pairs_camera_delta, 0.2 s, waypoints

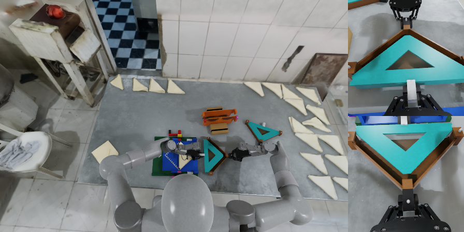R 381 265 1220, -75 31 59, 3 -87 49, 18. L 181 259 1222, 85 28 45, -3 87 -49, 15. Camera 1227, 0 -49 -87

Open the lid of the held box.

R: position x=+0 y=+0 z=+0 rotation rx=+0.0 ry=-0.1 rz=+0.1 grip=-14 | L: position x=-7 y=-2 z=-2 rotation rx=+0.4 ry=+0.1 rz=+0.1 grip=-15
